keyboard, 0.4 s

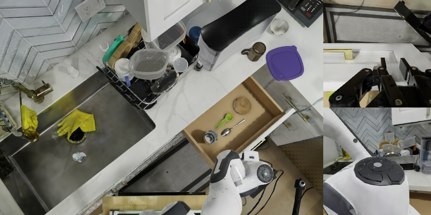R 350 1471 16, -7 100 7, -78 -1 -63, 30. Camera 1642, 0 98 21, 100 0 0

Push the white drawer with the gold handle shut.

> x1
